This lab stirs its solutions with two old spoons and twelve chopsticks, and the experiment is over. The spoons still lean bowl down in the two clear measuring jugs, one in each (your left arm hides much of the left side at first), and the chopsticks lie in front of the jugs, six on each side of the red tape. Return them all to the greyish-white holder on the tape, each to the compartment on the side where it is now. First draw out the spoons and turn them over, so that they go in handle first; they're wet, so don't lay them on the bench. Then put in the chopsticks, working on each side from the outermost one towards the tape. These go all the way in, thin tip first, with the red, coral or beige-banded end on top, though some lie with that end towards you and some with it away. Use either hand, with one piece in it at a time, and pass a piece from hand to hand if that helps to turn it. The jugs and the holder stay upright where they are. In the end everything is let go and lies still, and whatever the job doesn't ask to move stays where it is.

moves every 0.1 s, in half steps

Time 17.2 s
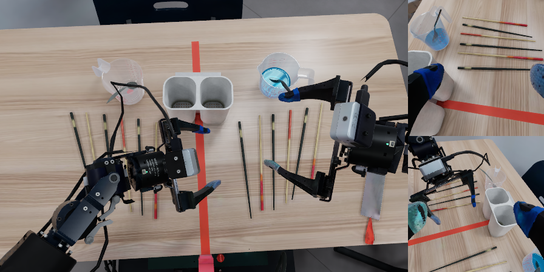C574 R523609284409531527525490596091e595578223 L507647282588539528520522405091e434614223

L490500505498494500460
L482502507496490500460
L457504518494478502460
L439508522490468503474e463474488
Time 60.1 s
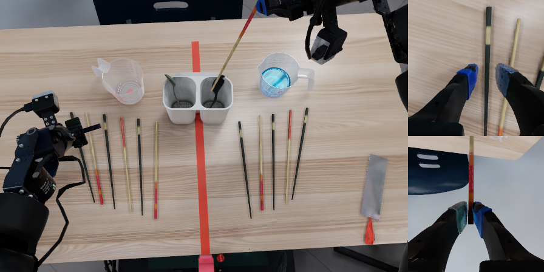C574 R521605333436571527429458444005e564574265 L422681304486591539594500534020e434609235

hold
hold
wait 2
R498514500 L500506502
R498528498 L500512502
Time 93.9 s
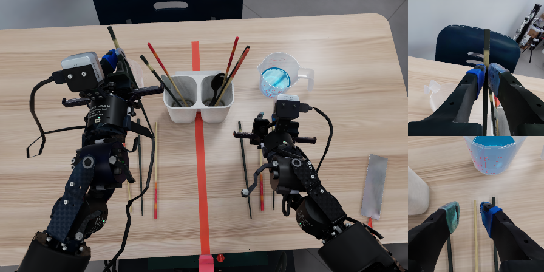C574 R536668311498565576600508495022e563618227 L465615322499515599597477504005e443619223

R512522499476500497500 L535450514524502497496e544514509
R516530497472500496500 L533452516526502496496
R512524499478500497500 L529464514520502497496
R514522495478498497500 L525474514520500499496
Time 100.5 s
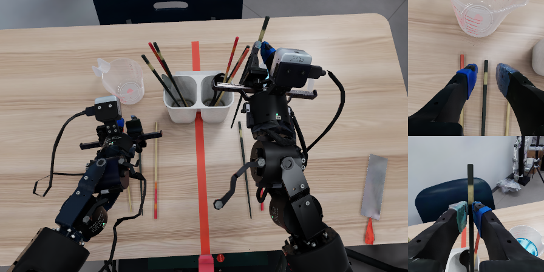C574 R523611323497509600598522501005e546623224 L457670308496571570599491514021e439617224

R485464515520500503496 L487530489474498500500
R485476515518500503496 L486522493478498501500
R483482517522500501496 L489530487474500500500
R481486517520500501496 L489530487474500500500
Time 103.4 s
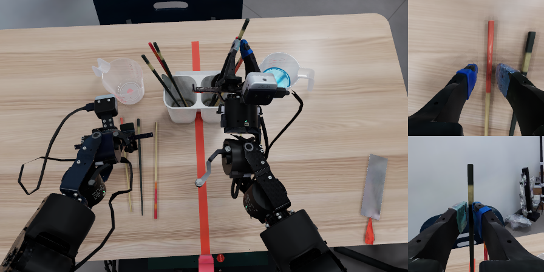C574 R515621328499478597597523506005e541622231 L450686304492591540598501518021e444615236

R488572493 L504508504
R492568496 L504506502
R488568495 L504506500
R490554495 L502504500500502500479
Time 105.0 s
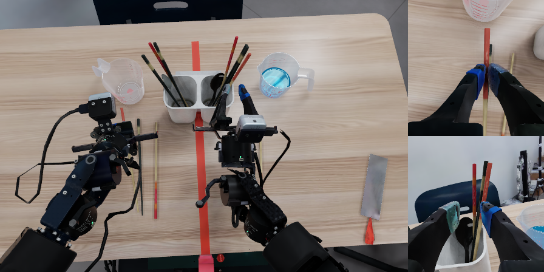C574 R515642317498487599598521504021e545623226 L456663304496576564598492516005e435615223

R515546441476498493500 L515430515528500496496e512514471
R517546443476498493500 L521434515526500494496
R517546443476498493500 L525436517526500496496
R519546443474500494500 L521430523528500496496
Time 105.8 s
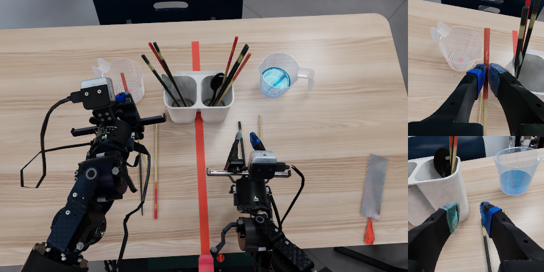C574 R522658297497520598599513500021e556622211 L464638312499549587598483510005e441619218

R519538449478500495500e512492459 L521430523528500496496
R519538447476500495500e509490456 L521426525530500496496e536514502
R521536451478502495500 L519430523528500496496e540516502
R517532453480500495500 L521432523528498494496
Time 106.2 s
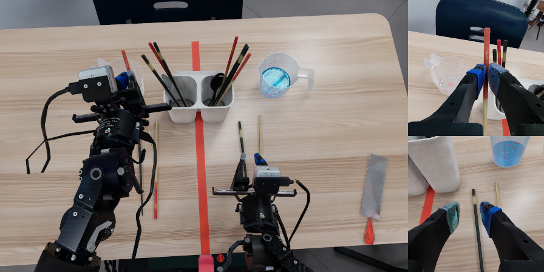C574 R525665288498534594600510499021e559620204 L467626316500532595598479507005e446621219

R521534451478500493500 L525430523530500496496
R517530455480500495500 L521436521528500498496
R517532453478498495500e500488462 L521434525530500496496
R517534451476498495500e496488460 L525434525532500496496e537506516
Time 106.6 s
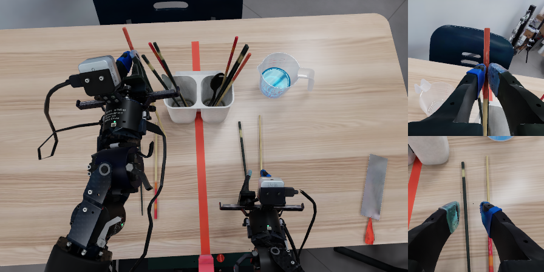C574 R529671279499547588600504499021e561618200 L471614321501512599597476502005e450622221

R518528459482504497500 L521450521524500497496e531504514
R510522465486502499500 L517464519524500497496
R510520467486500497500 L513468521526500500496
R512520467484500497500 L515476519522500499496
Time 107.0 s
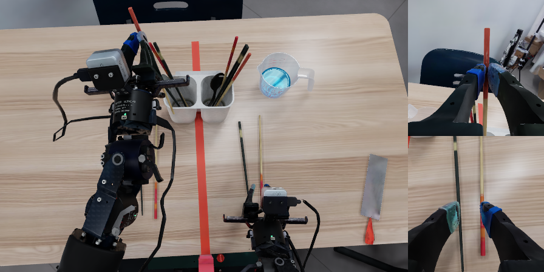C574 R531676272500556583600503498021e561616196 L475607324501496600597475498004e455623224

R509514477490500497500e489494475 L511482515516500499496
R507512480492500498500e482496473 L509490513514500499496
R507512480492504500500 L509494511514500501496
R505512480492502500500 L510498509512500501496e493496514
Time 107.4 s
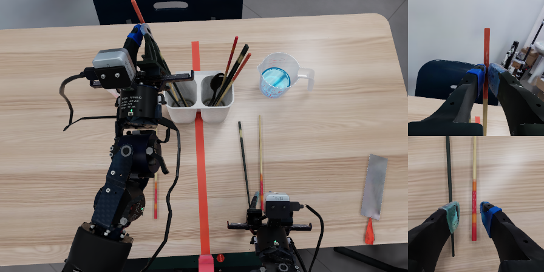C574 R533678269502560580600500498021e560615192 L476605327501486599597475496004e457622226

R505508484492500500500 L510498509512500501496e489494515
R505508486492500500500 L505498510512500503496
R505508486494500500500e483496481 L503498510512498501496
R507508486e479496479 L506496508510500501496
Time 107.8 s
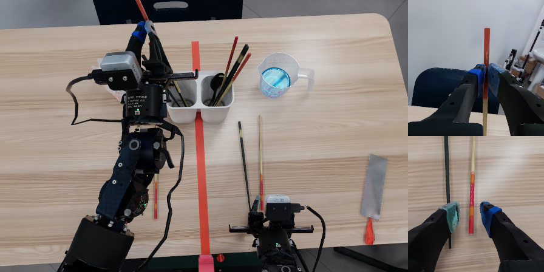C574 R534679267501563578600499499021e560614191 L477606328500479598597477495004e457622228

R503506488496504500500 L506496504506500500496
R498504494 L502494502
L500496500e492498506
L500496500e492498504
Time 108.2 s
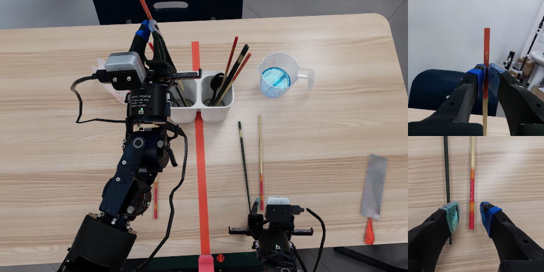C574 R534680266501564577600500499021e558614190 L479606328501477597597477494004e457622229

L498496500
L496496500
hold
hold
R502506498 L500514500
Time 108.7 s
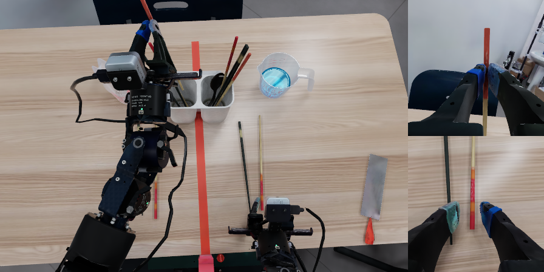C574 R534680266501564577600500498021e558614190 L479605328501476597597477494004e457621229

R502512496 L502526498
R502520496 L506556496
R500524498 L510570495
R500520500500502502500e478506499 L508568494
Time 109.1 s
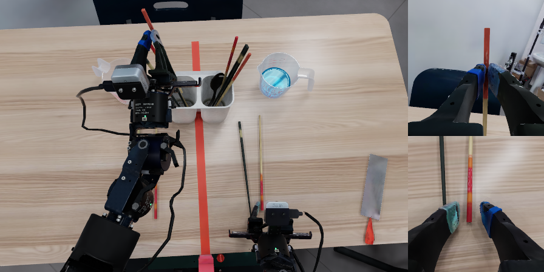C574 R534684264502565576600499498021e557615190 L478614328500475597597478494004e458622229

R500512504e480506499 L510566495e502498504
R500510502 L510570493e505496510
R498508500 L510568495
R500504504 L508562496
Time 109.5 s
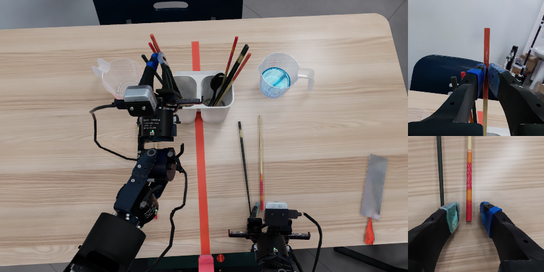C574 R534686264502565576600499497021e554616189 L480628327500476597597478494004e460622229

R500504504 L510560497
R500504502500502500479 L508550498
R500502502500502500479 L506528500
R500504500498500500490 L506508502500502498518
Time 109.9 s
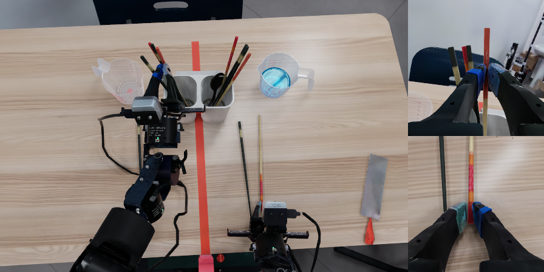C574 R534686265502564577600500498005e554616190 L481636326501477597597478494006e463621232

R502504500 L504502500500502498518
R504494502500498498500 L502500500500500498514e489496509
R506486500502496496500 L502502500e489496509
R514470505511488491496 L503502490
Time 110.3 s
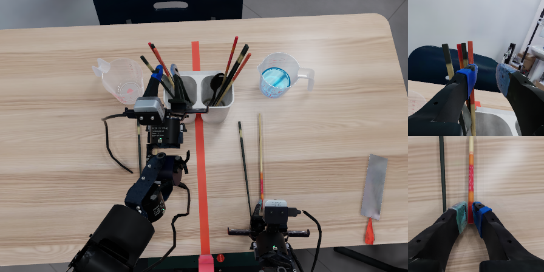C574 R534684266502563578600499499005e555615190 L482636326502476597597476493021e462620233

R521456509517482485496 L497504478
R527452512521476479496 L494510464492500502500
R527450514525472477496 L495524452484500501500
R525452514525470477496 L489528455482502501500
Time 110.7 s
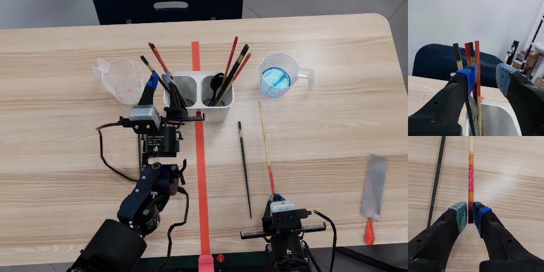C574 R539676268498553585598486511005e561613189 L480635321500479598597477495021e459622227

R525454515523472477496 L490534461478502501500
R521454517523472479496 L486532471476502503500
R519454519523470479496 L485530475476502503500e459496480
R515458521521470477496 L481530479476502503500e461494484
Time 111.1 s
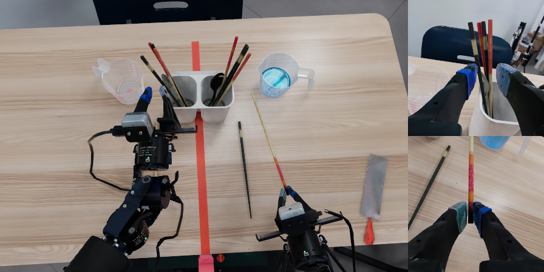C574 R543667272487539591590467527005e570608190 L476641316501495600598479498021e452622221

R513460523521470475496 L483530481478502501500
R506460526521470477496 L481530483478500501500
R504460530521470477496 L483530483476502501500
R500460536521468477496 L483528485476502501500
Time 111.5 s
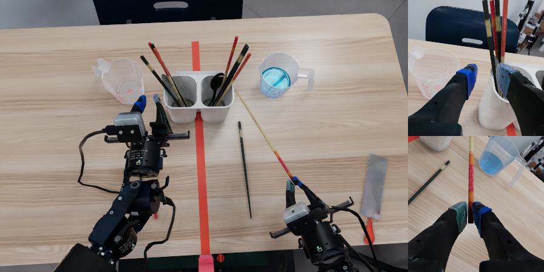C574 R545660276474530592577449539005e576606194 L473646314502510599598481500021e447621218

R500462540521468477496 L481528487476500503500
R498462542521470475496 L483530487476500503500
R496466542519470475496 L485528487476502501500
R491466544519470475496 L489530489476502501500
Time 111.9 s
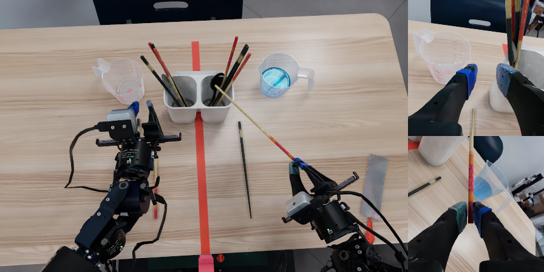C574 R544653284460523589559432544005e580604201 L469651312502526597599483503022e443620218

R489466543519470475496 L491530489476500501500
R487464543519468475496 L492532492476500501500
R489464543517468475496 L494530492478502501500
R489464545517470475496 L496528492478502501500
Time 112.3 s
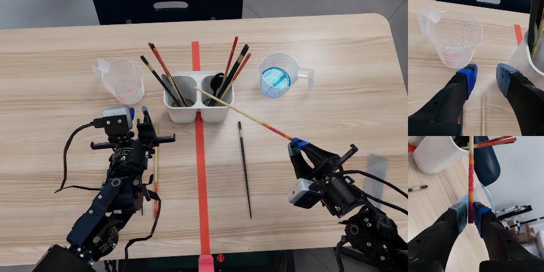C574 R542647292446521581537419545005e583603209 L466657311500540592599486506022e441619218

R487464545519470475496 L498530492476502501500e502500504
R487464543519470475496 L500530492478502501500e504502506
R487464543520472473496 L498530494478500501500
R487462543520472473496 L502532492478502499500
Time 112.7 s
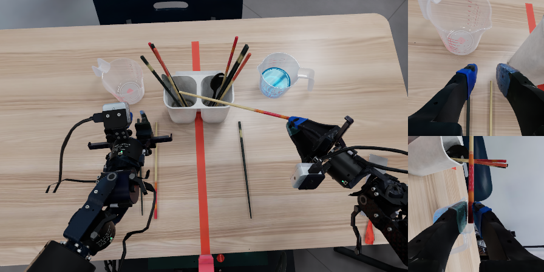C574 R539641300434522572513409539005e584602217 L464661310500553585599488508022e441619220

R487460543518472473496 L502528492478502501500
R487460543518472473496 L503530490478500501500
R486458541518472473496 L502528492480500501500
R486458539517472475496 L500528492480500501500
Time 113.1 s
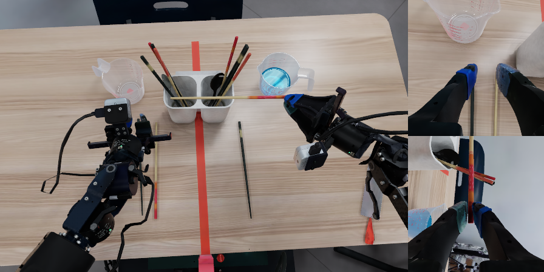C574 R536634308426528561488405529005e584601226 L463666309499564577599491509022e441618223

R486456539519472475496 L503526490480502501500e509502511
R486458541520474473496 L503524490480502501500e510502509
R482456539518474473496 L504524492482500499500
R480456537518474473496 L507526490482502499500
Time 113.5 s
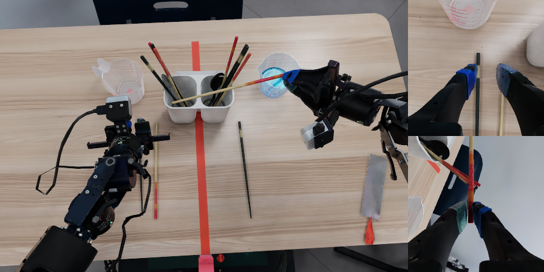C574 R534628314422535552468406515005e583599234 L462670308497572569599494510022e442618224

R480454537518474473496 L506522492482502499500
R478456535516474473496 L506520492482502499500
R478454535518474473496 L506520492484502499500
R478456533518474473496 L508518492484502499500
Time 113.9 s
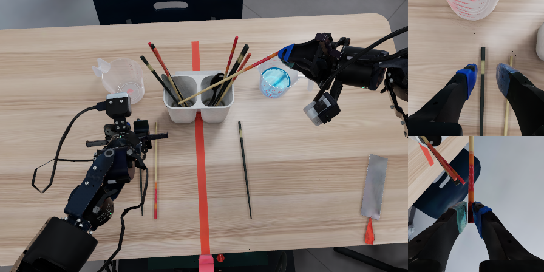C574 R531619322422547542447415496005e579594246 L460674307496579561599497511022e442617228

R478458533516474473496 L509520490484502499500
R476458531516474473496 L509518490484502499500
R474458529518474471496 L507518490484502499500
R474462527518474471496 L507516490486502499500e513502511
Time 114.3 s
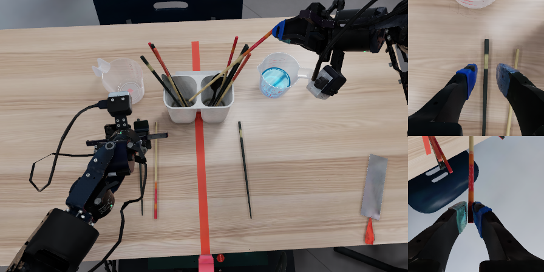C574 R528613328426558535434429477005e573588255 L460677306496585553599499511022e443617230

R477466525516476473496 L507516490486502499500e516502509
R483478517509484482496e482456527 L508512492490500497500
R485482513509486482496e487456523 L508512492490500497500
R493490514509486479496 L508508494492502500500
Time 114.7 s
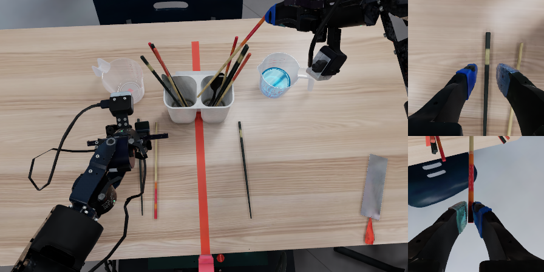C574 R525609331431565531428440464005e569580261 L460679305495588547599500511022e445617232

R489486513509486481496 L508508494492502500500
R490490507505490488496 L508508494
R490492505505490488496 L508508494494502500500
R494496508507490484496e485472511 L508508492494502500500
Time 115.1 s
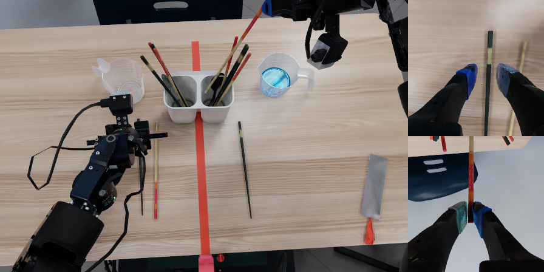C574 R523607333435570530426449457005e565576264 L459679305495589545599500511022e445617233

R490494507507490484496e483470511 L508508494494502500500
R491492510507490482496 L506510494492502500500
R494492508507492488496 L508508494494502498500
R494496502502494494496 L508504494
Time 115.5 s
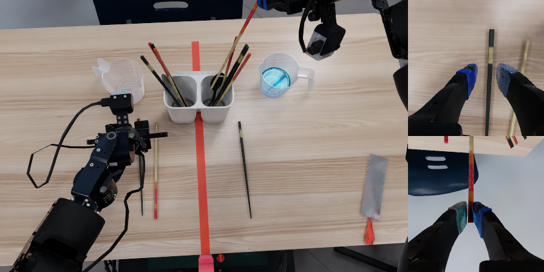C574 R521605335439573530424457451005e562572266 L459680304494591542599501511022e446617234

L508504494
L508504494
L508504494
L508504494
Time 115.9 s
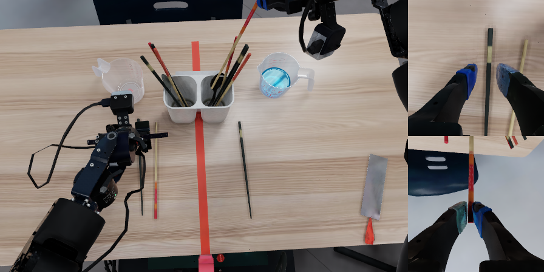C574 R521605335439574529424457450005e562572266 L460681304495591542599501511022e446617234

L504504496
hold
hold
hold
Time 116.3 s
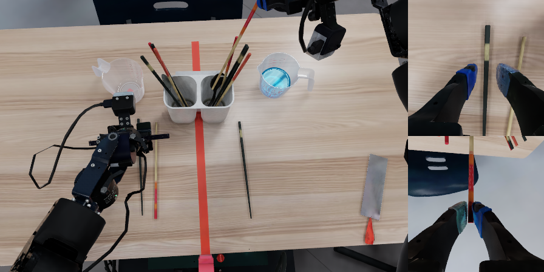C574 R521605335439574529424458450005e562572266 L460681304496591541599500510022e446617234

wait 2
R498514500 L500506500
R498528498 L500512502
R496552496 L500520500
R496574492498500498496 L504522500
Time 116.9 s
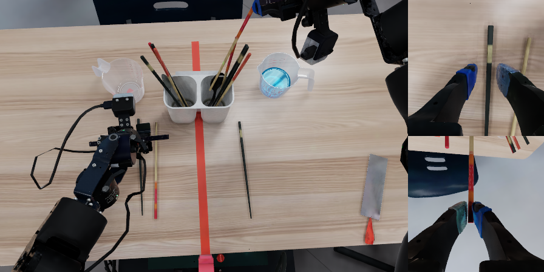C574 R520611335439574530425459449005e562574266 L460683304495591542599501510022e447617234

R499568490 L504518500498502500500
R501566490 L502514500
R500570492 L502510502
R500566492 L502508500
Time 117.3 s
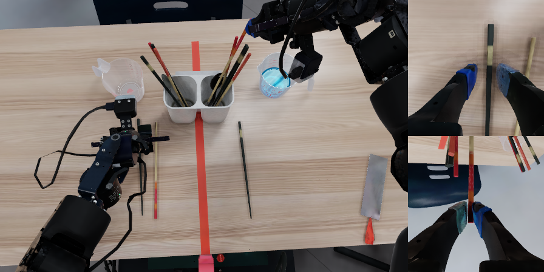C574 R519623333440574529424459449005e562580265 L460686304495591541600501510022e448617235

R498558492496500498496 L502506500
R496552494 L502508498
R494534496 L502506498500500500478
R500522496 L502504498500500500478
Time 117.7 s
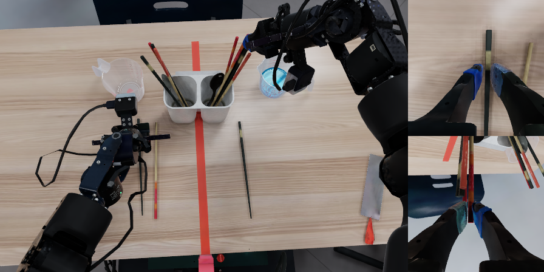C574 R519631332441575528424459449005e560583265 L460686305495590542600501510007e449617236

R502508500500500500518 L500504496498500500490
R502504500500500500518 L500506496
R500504500500502500513 L502494496500500500500
L504482494504500498500
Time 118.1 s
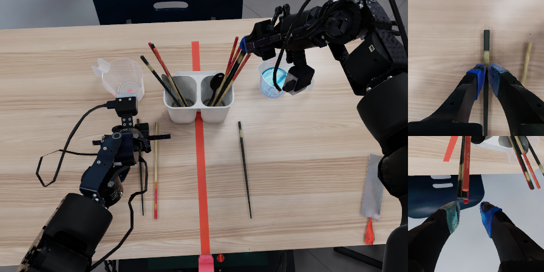C574 R519631333441575528424459449021e560583265 L461685305496590543600500509005e448617235

R508494496 L508456494512500497496
R514486493 L506438496518500499496
R527478484496510504500 L508428496524500497496
R533474476494516508500 L506428498526500498496
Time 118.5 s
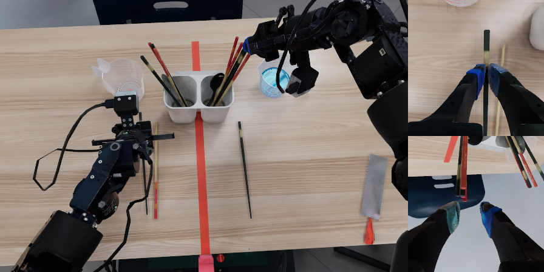C574 R521629330441575529423458452021e565583263 L464673305498584555600496509005e443618229

R525480481496512506500 L500456496516500499496
R523498475492518506500 L500456500518500499496e498508468
R520506467489528511500 L502438504524498497496e500510464
R517506475494518508500 L504456502516498497496
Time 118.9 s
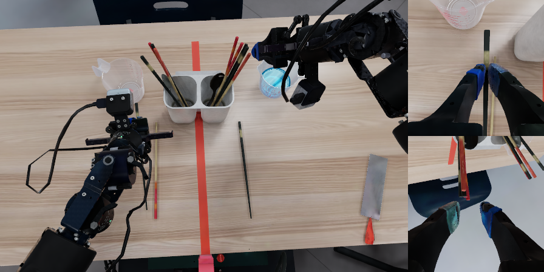C574 R524628325441574533420452464021e573584257 L465662306500575566599494508005e442618223

R519516475492520506500 L506458500516498497496
R516518473489528509500 L502442506524498497496
R514530465485534511500 L505424512530498498496
R514536467485534509500 L503428510528498498496e514510471
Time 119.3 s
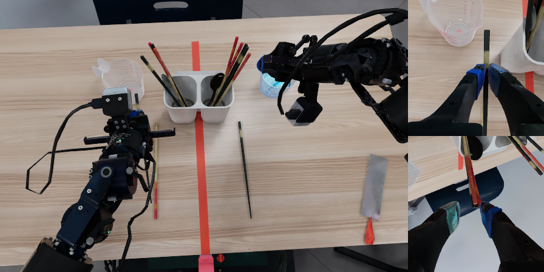C574 R527632321443573539418445484021e578586252 L466650307500563577599491507005e441619219

R510536469487534509500 L505432510528500498496e524514471
R508536470487534511500 L510436509526498494496
R507530476483532513500 L513442511524498495496
R505522482481530513500 L511440517524498497496
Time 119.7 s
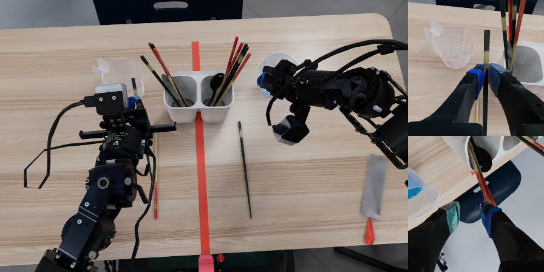C574 R528638316447573544422438509021e581590247 L468638310501548588599488506005e444621216

R504508494466550526500 L511442517522500497496
R502502496452570541500 L511444519522500497496e530510496
R502498500445578545500 L511448519522498497496e536512496
R496502496445576547500 L511450517520498493496
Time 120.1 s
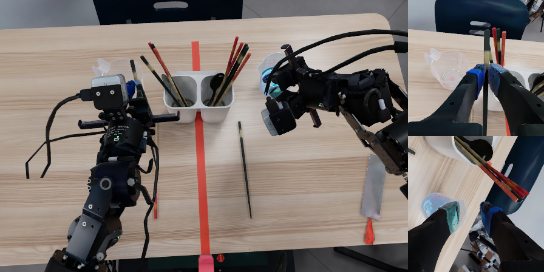C574 R530639316449573545459433562021e581593244 L470628313501535594599485504005e448622216

R494500498447574547500 L513456515518500495496
R496502496445574545500 L509454517518498497496
R502506494443574543500 L511458517518500499496
R502498498445574543500 L509456519518500499496e524504507
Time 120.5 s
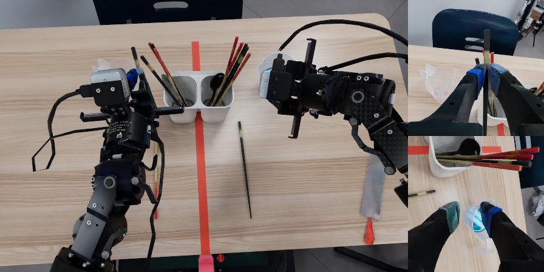C574 R529639316449574544521461589021e580596244 L473620315502524597599484502005e451623217

R496508496460556534500e498504498 L509462517516500499496e524504507
R492516494475538521500e502496500 L507464514516498497496
R497536488479530509500 L507468514516500497496
R499542490484532507500 L509468515514500499496
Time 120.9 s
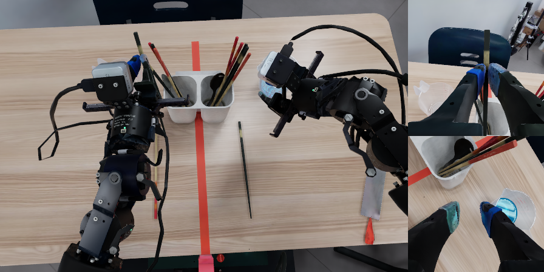C574 R529643315452574547552481583021e579597243 L475614318502513599598482500005e454623219

R493552486482532507500 L507470514514500499496
R485556479480530507500 L507470514514498499496
R485554481482532507500 L507474514514500499496
R487554481482534507500 L509474515514500499496
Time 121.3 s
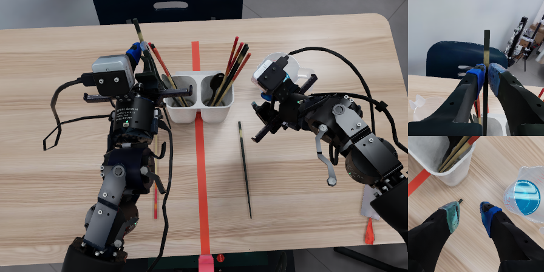C574 R527654313460578548571493570021e576602242 L475608321502504600598481499005e456623221

R485552481482534507500 L509478515514500499496
R485552481482532507500 L511480515514500499496
R485550479481532509500 L511482515514500501496e495496518
R487550477481534509500 L511484515514500501496e493494520
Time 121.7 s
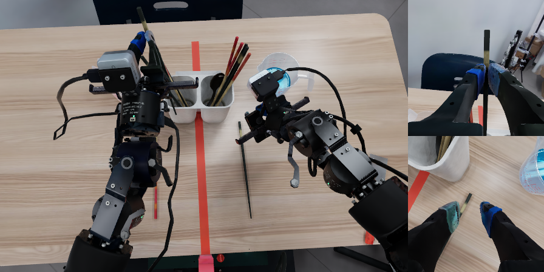C574 R526664310468582547586504551021e571607241 L478605323502494600598481497005e457623223

R487550477482534507500 L509488517516500501496
R485550477480532507500 L505494516516500501496
R487530485488520505500 L507500510508500500496
R489526487490518505500 L506500508508500498496
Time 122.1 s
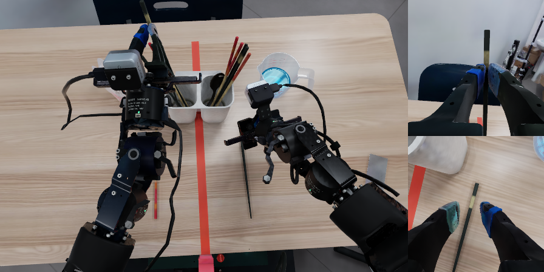C574 R524671306474586544594511533021e566611240 L479604325502485599598482496005e457622226

R491526487490520505500 L508498508510500499496e495496514
R491528485488520505500 L505504510508500500496e491494516
R491516489494512504500 L504500506506500502496
R494512494496510504500 L500500506504500502496
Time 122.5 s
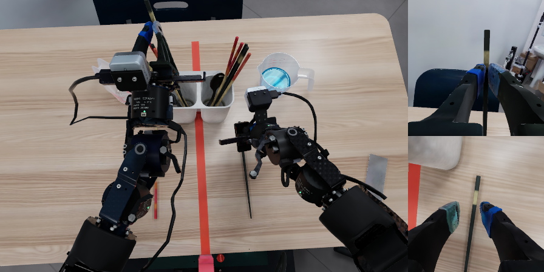C574 R523676304478588542597514522021e563613239 L480604327502480598598482494005e457622227

R494514494494512504500 L502500504504500500496
R494516492494512504500 L502502504504500500496
R492514492494512504500 L504502504504500500496
R494514492494512504500 L504500506506500500496e491494512
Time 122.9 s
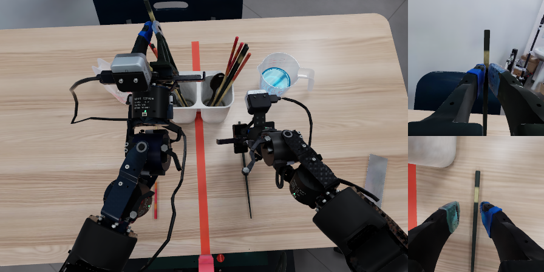C574 R523679303480589540598516514021e561614239 L481605327501477597598482494005e457622228

R494514492494512504500 L504500506e489494513
R496510494496508502500 L500500504
R496504496 L496498502
hold
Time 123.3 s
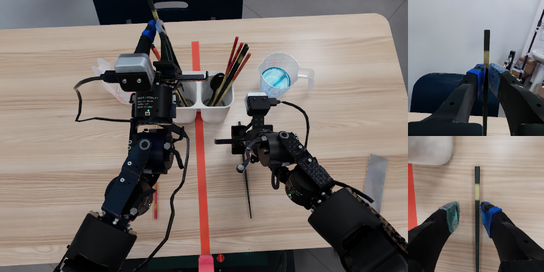C574 R522680302481590539598516509021e560615239 L481605328502476597598482493005e456621229

hold
hold
R498506500 L500512500
R498512500 L502528498
R500520498 L504554496
